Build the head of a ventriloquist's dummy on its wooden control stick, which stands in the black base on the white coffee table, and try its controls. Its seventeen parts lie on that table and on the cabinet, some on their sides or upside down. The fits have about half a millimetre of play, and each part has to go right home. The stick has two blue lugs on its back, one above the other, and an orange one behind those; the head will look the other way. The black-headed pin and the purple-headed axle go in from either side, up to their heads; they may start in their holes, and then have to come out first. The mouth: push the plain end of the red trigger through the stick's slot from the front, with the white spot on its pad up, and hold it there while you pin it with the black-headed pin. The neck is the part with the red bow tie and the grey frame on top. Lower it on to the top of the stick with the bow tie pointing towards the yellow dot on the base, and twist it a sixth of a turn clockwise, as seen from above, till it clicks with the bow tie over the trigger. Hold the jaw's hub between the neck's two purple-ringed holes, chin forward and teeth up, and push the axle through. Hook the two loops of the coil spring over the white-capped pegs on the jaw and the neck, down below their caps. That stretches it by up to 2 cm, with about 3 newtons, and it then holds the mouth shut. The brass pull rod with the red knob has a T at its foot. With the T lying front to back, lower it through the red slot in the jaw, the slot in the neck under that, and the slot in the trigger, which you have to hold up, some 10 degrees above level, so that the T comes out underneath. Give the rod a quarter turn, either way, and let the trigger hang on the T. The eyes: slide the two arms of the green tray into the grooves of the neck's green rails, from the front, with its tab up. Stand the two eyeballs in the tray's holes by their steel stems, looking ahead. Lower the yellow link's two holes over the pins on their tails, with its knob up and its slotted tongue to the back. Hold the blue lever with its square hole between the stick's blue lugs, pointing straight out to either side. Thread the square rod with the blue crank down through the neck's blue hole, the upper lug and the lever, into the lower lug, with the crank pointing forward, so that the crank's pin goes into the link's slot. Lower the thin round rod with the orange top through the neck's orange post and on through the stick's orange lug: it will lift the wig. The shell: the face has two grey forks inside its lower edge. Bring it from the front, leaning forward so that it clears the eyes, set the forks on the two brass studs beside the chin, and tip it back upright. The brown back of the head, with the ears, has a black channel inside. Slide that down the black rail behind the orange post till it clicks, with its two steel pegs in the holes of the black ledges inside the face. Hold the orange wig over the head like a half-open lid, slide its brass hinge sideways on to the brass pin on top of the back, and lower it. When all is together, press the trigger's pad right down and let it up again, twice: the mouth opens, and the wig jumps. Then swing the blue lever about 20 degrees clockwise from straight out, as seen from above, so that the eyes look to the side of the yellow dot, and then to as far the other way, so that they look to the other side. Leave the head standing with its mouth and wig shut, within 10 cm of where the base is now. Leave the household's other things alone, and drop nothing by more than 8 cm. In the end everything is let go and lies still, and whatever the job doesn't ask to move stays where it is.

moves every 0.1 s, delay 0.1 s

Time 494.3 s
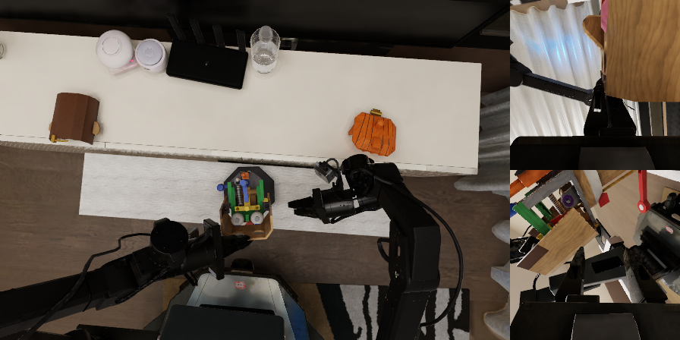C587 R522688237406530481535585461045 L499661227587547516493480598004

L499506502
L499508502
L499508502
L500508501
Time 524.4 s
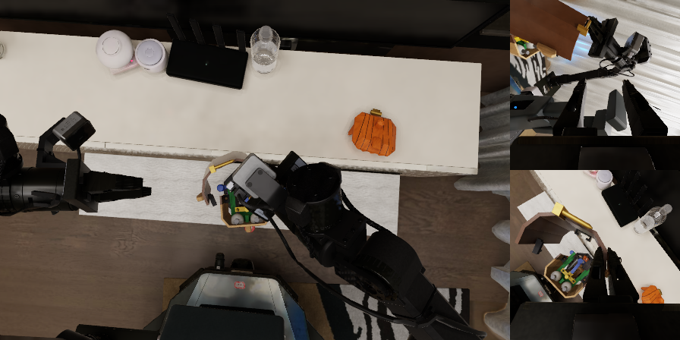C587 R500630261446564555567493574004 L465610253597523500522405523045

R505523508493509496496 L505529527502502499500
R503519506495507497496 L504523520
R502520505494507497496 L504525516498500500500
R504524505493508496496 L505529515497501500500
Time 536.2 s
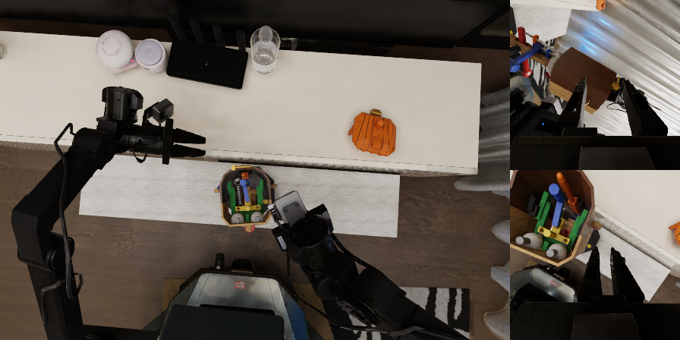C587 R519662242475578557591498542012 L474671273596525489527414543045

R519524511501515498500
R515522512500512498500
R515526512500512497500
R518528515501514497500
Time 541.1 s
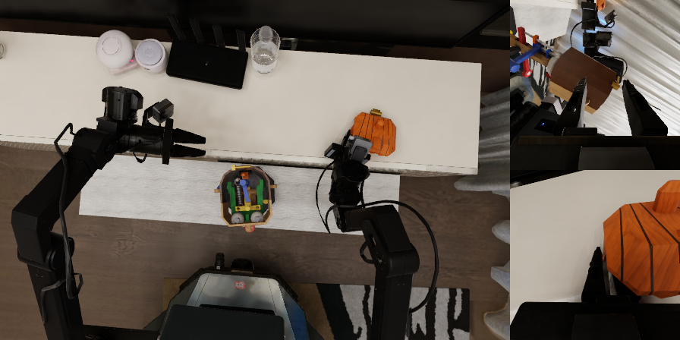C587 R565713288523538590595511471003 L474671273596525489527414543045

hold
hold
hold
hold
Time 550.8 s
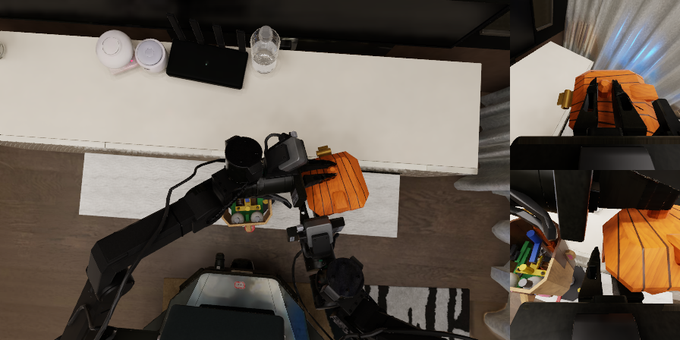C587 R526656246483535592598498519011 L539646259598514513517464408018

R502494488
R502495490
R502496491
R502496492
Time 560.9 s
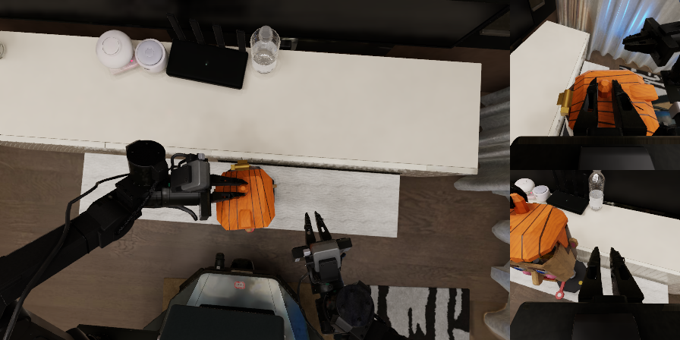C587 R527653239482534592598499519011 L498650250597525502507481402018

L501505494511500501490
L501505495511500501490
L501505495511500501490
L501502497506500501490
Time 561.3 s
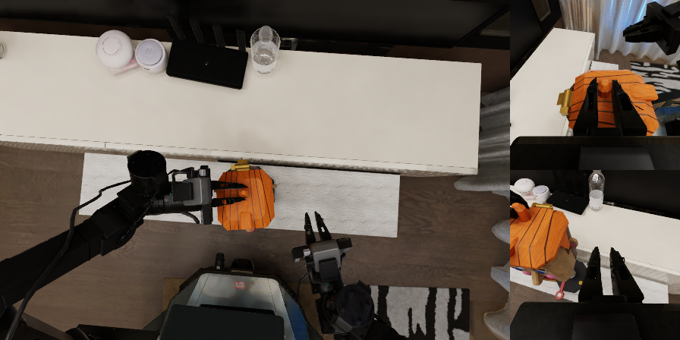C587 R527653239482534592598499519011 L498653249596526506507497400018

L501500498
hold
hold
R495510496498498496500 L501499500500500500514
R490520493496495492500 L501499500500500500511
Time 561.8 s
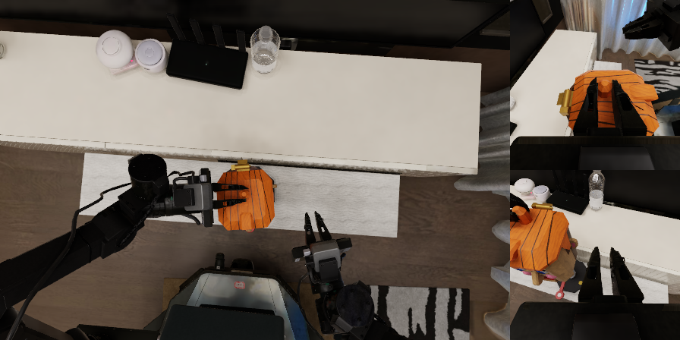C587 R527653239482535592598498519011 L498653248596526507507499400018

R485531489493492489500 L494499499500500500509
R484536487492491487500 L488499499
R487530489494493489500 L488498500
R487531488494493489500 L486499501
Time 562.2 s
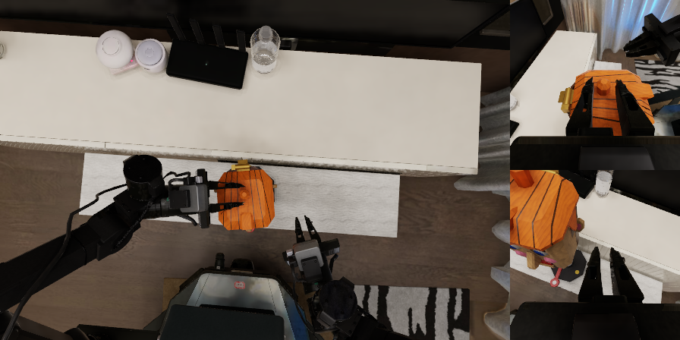C587 R523662235480543588595488528011 L496651248596525507508499400028

R486534486493492487500 L484498499
R488529488494493489500 L485499500
R489530487493492489500 L479496499
R489533485493491487500 L471495498
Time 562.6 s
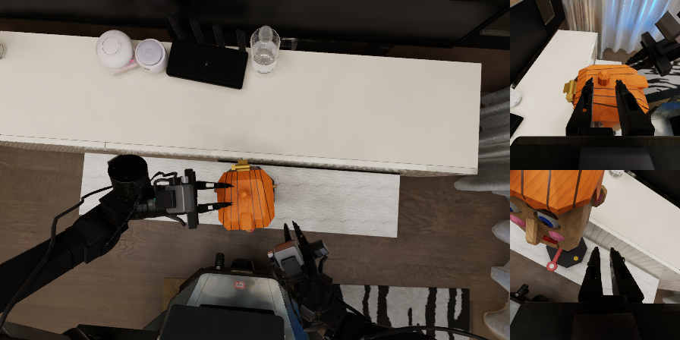C587 R519674231479553582589476539011 L490650247596525507507499400028

R491528487494492490500 L474495499
R490529486494492489500 L473501502500499502500
R489533485493490487500 L469508503499500503500
R491526488494492490500 L476510504499499503500
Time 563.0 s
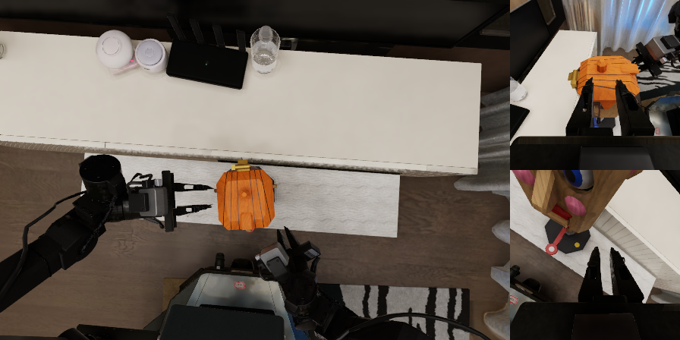C587 R516683226479561576581468549011 L480648247596526507507501400028

R493522489495494492495 L487521507499499505508
R493520490496494492495 L494531507500500506508
R491522489495493491500 L493539510498500507505
R494518491496494492500 L495531508498500505500
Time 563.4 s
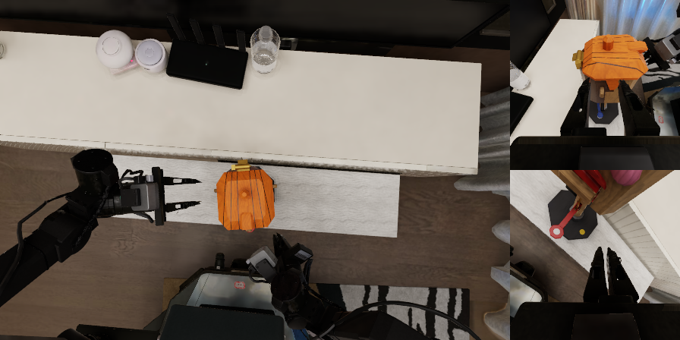C587 R513692221480570569571462559003 L475657250594533507507502400035

R494518493496494492500 L496531507498500505500
R493520492496494492500 L496535507499501505500
R492523491495493491500 L495540508499501506500
R494517492496494493500 L496533506498500505500
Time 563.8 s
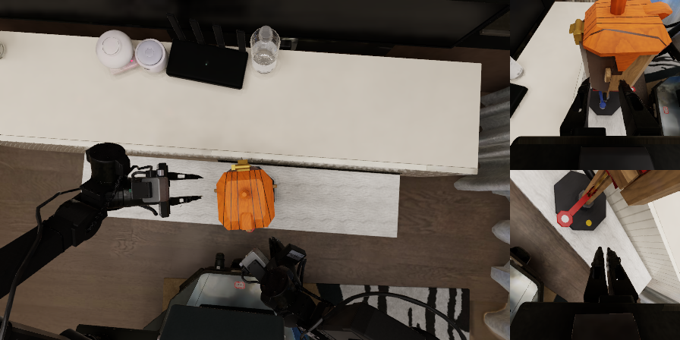C587 R511699218482575563561458567003 L473670252592539505505502400036

R492517494496494493496 L497531504498500504500
R490519494496493492500 L496534505500501505500
R488523493495492491500 L495539505500501505500
R491517494496494493500 L496532503498500504500
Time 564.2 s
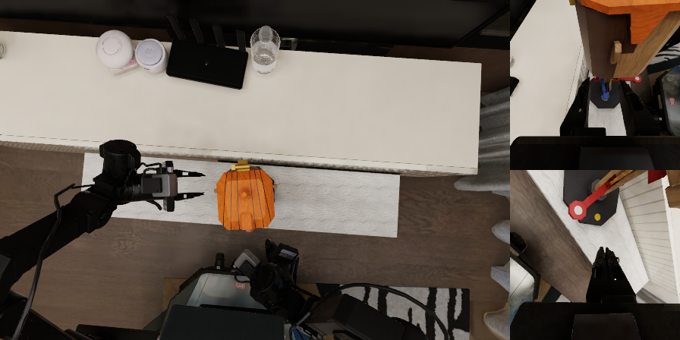C587 R509704216485580559552456573000 L473680253590543504504501400036

R488516501496495494500 L496531502498500503500
R484517506496494493500 L496532502499501503500
R482517508496494493500 L495533502499501503500
R485516506496495494500 L495532500498500503500
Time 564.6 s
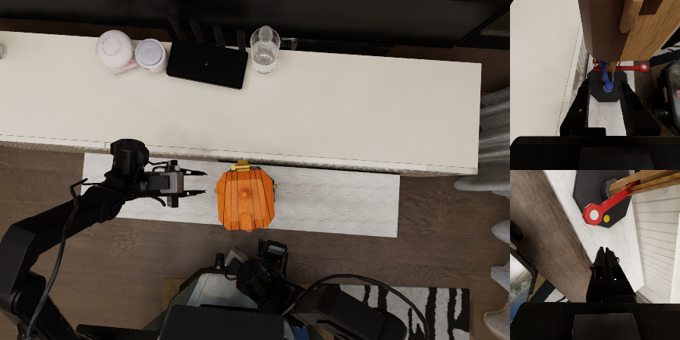C587 R504710217488584553540456580000 L471693253588548502502500400036

R491511504498498496500 L497519500
R492506507 L497515500
R491503509499499499500 L498514500
R491501511 L497515501
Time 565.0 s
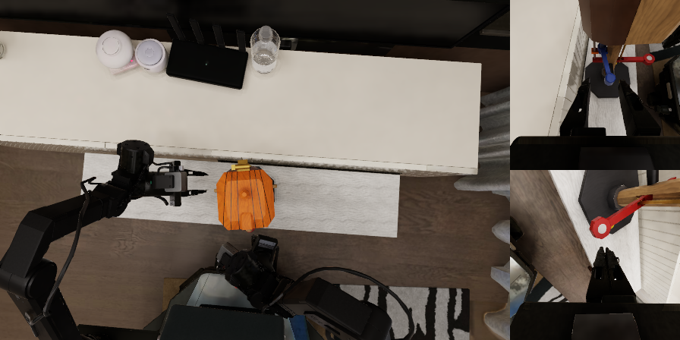C587 R500713219490586551536456582000 L471698254587548503503501400036

R493501510 L498515499499500501500
R494502508499500499500 L498513499
R494502507 L498510500
R494502507 L498510500
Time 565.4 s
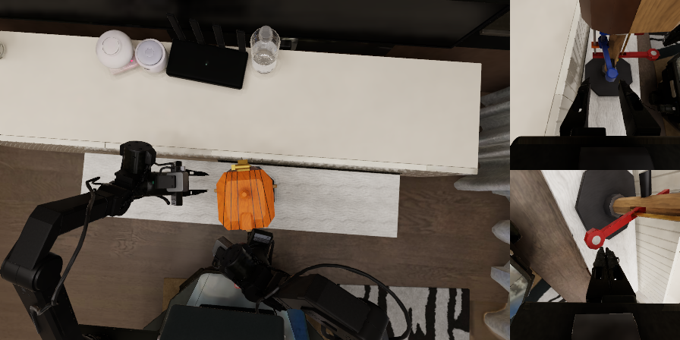C587 R498713222490586550536456582000 L471702254587549502502501400036

R494501507 L497511500
R495501505499499500500 L497510500499500501500
R497501503 L498507500
R499502502 L498503500
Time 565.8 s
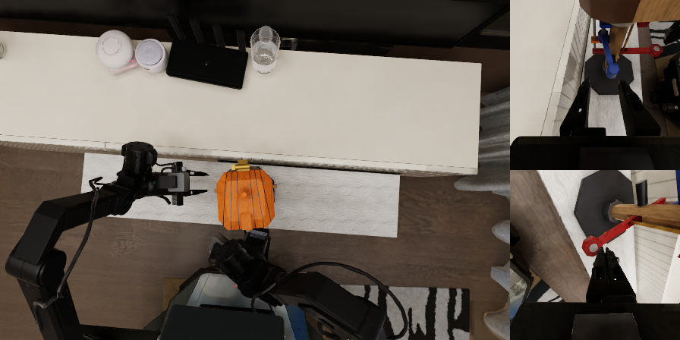C587 R496713224490586550535456583000 L470705254587550502502500400036

R500502501 L499502500
L499502500
L499502500
L499502500
L499502500
hold
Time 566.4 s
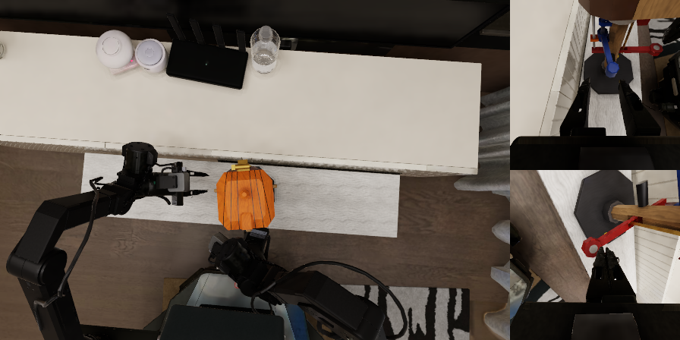C587 R496713224490586549535457583000 L470705254587550502502500400036

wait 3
R501503499
R501506499
R501508498
R501509498
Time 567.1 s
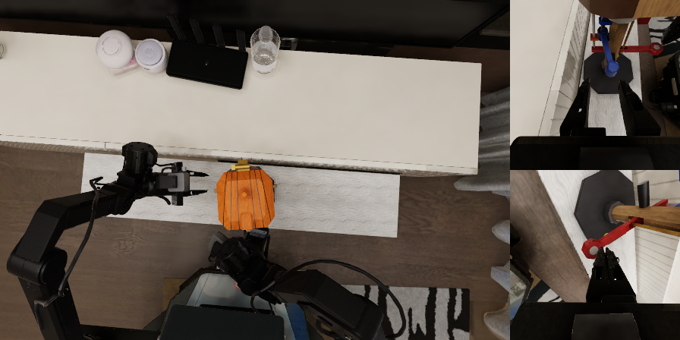C587 R496714224490586549535457583000 L470706254587550502502500400036

R502509498
R502508498
R502508498
R501509498
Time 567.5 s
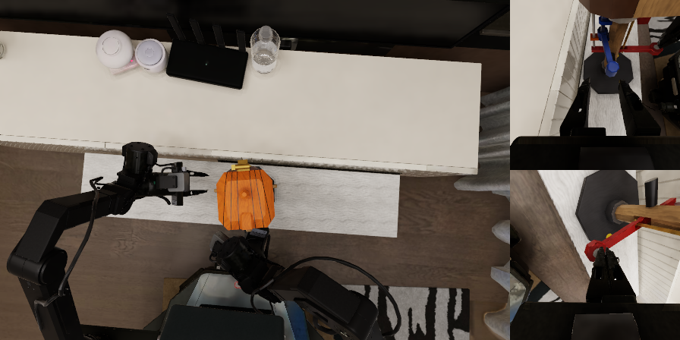C587 R496717224490586549535457583000 L470706254587550502502500400036

R501508498
R501509498
R501509498
R501509498
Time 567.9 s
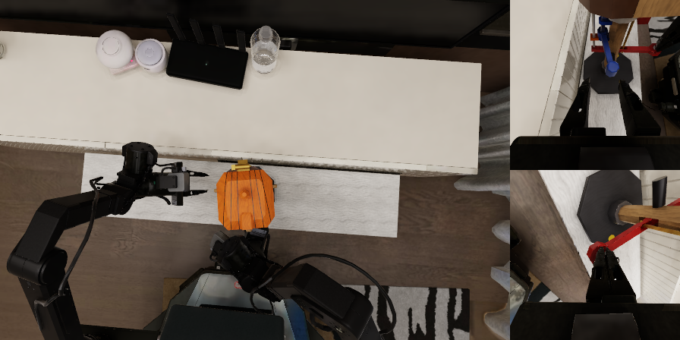C587 R496719224490586549535457583000 L470706254587550502502500400036

R502509498
R502509499
R502509499
R501509499
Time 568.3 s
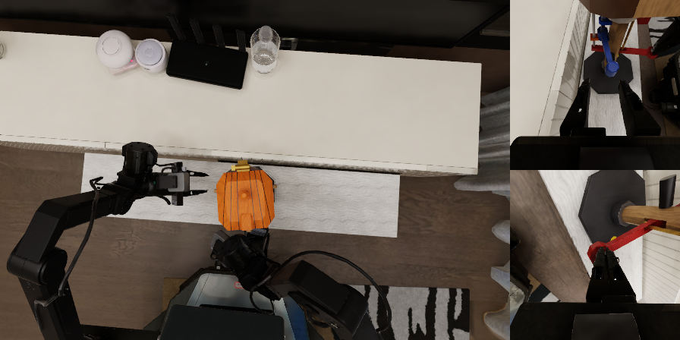C587 R496722224490586550535457583000 L470706254587550502502500400036

R501510500
R501509500
R502510500
R501510501
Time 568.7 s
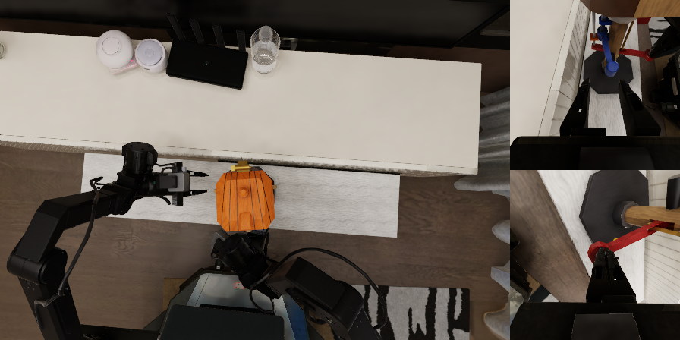C587 R496724224490586550535456583000 L470706254587550502502500400036

R502510501
R502510501
R502511501
R500500500500500500500
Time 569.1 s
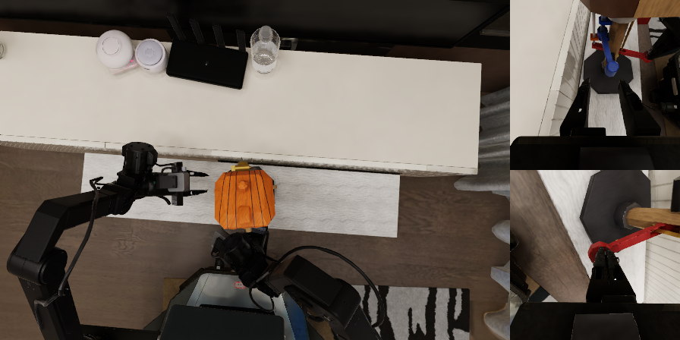C587 R495726225489586550534456583000 L470706254587550502502500400036

R500500500
R501500500
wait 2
R502493497
R503486495
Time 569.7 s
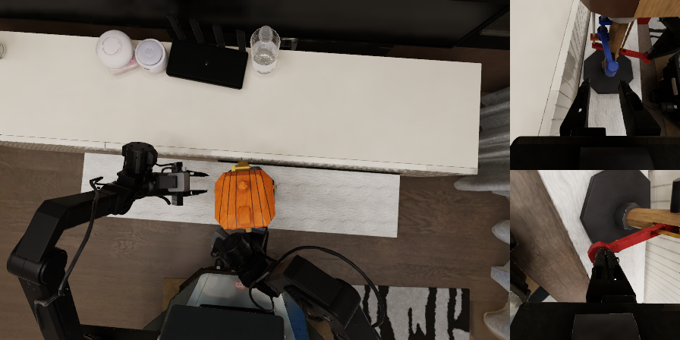C587 R495725225489586550534456583000 L470706254587550502502500400036

R502480496
R501478498
R500478500
R500478501
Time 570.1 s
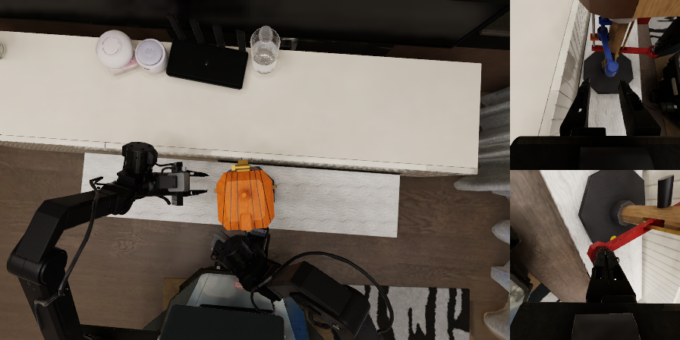C587 R496720224489587549534457583000 L470706254587550502502500400036

R499484502
R499490503
R500496501
R500498500
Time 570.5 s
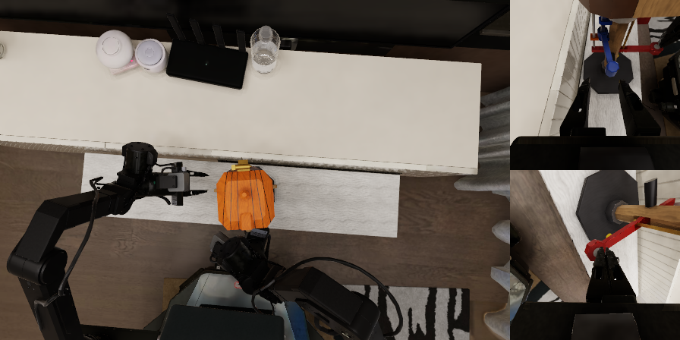C587 R496716224489586549534457583000 L470706254587550502502500400036

R500498500
R500498500
R500498500
hold
hold
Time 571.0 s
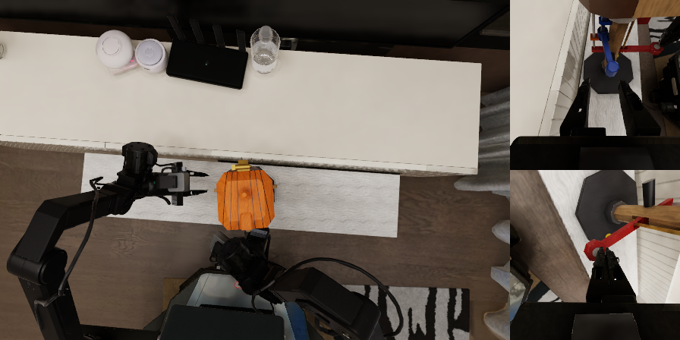C587 R496716224489586550535457583000 L470706254587550502502500400036

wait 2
R500503500499500499500
R501506499
R501508499499501499500
R501508499
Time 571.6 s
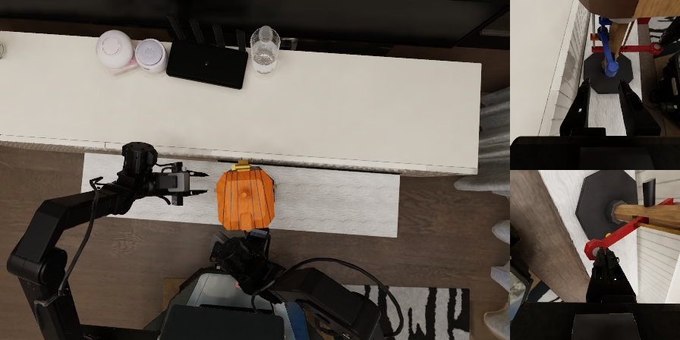C587 R496716224490587549535457583000 L470706254587550502502500400036

R501509498
R501510499499499499500
R502510499
R502511499
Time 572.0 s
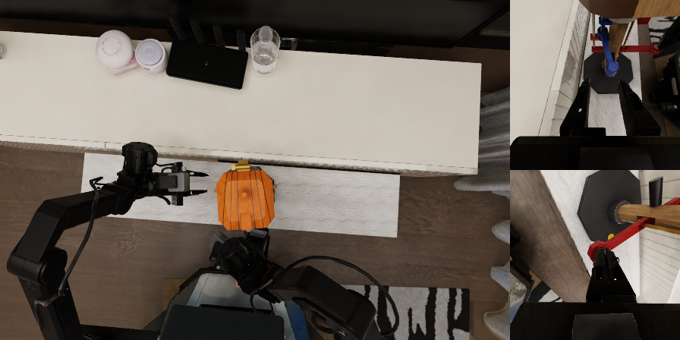C587 R496718223490587549535457583000 L470706254587550502502500400036

R501511498
R501511498
R502512498
R502512498
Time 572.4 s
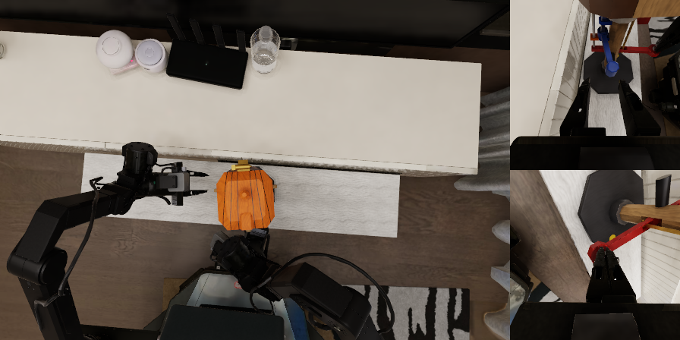C587 R496721224490586549535457583000 L470706254587550502502500400036

R502511498
R502511499
R501512500
R502512500
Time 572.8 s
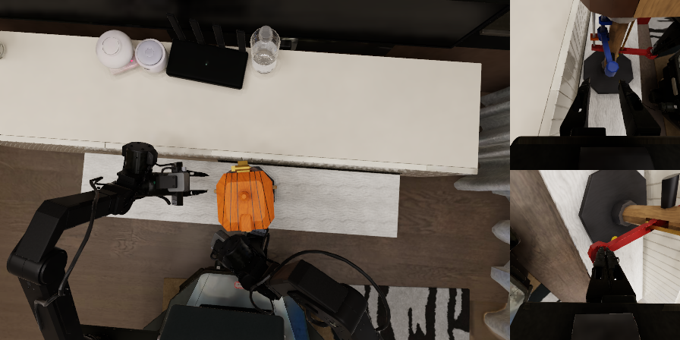C587 R496723224490586549535457583000 L470706254587550502502500400036

R502512500
R502512501
R502512501
R502513500
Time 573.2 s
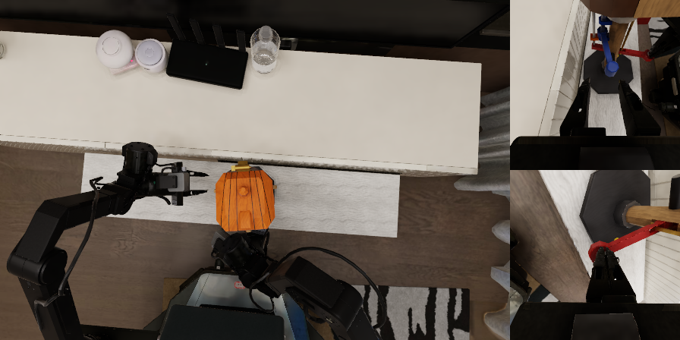C587 R496725224490587549535457583000 L470706254587550502502500400036

R502513501
R500500500500500500500
R500500500
hold
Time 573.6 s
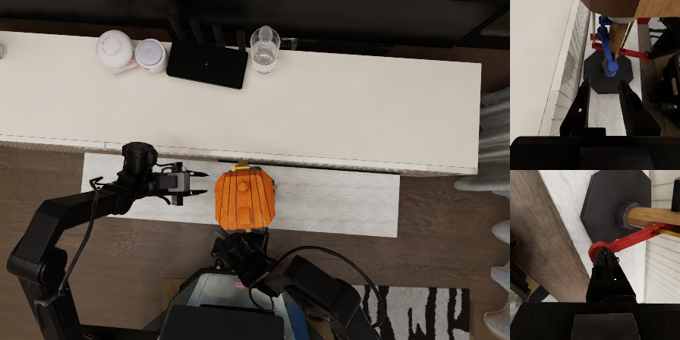C587 R495725225490586549534456583000 L470706254587550502502500400036

R500502500
R500502500
R500500499
R501498497
R502490495
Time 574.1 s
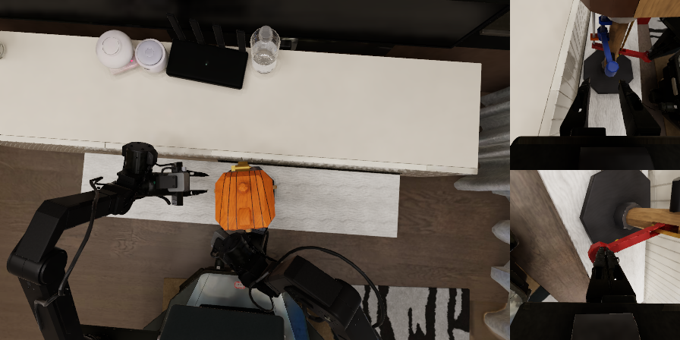C587 R495725225490586550535457583000 L470706254587550502502500400036

R504482494499499499500
R503475497
R500472501
R499481503
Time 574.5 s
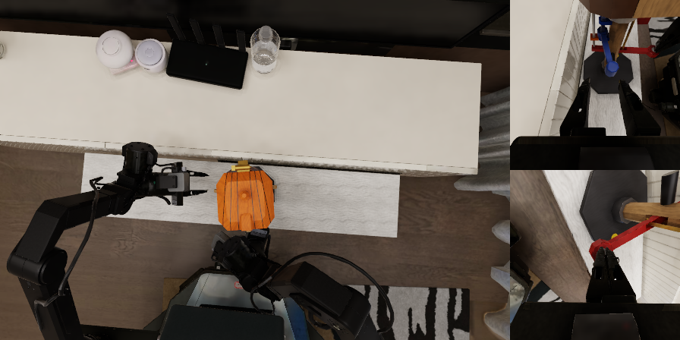C587 R497719223491588548533458584000 L470706254587550502502500400036

R498489503
R500496501
hold
hold
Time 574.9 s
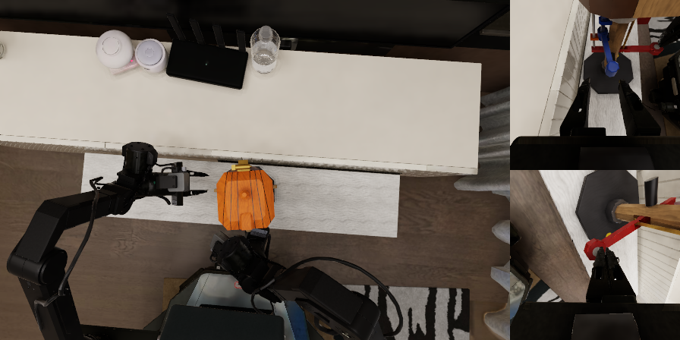C587 R496716224490587549534457584000 L470706254587550502502500400036

R509501487500499500514
R518502475500497501507
R516502478500497500500
R518495479501491500504
R519487478502485501507
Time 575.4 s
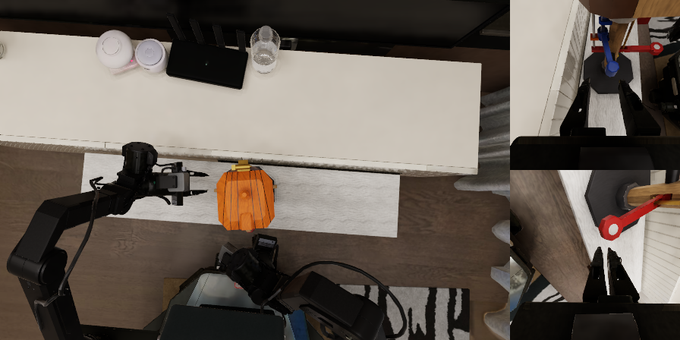C587 R502717217489587548530457585006 L470706254587550502502500400036

R517488482501489501505
R511485491502489501505
R505481497504485502500
R504477499505483502506
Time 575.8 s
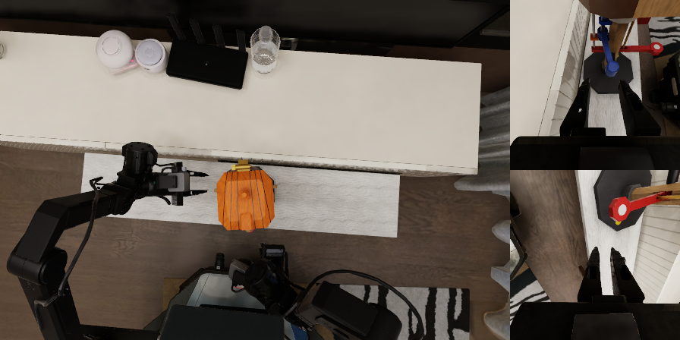C587 R506713211479586547513455588013 L470706254587550502502500400036

R503477501506483502500
R500475505507484502500
R500475507508484502500
R498474508509484502500
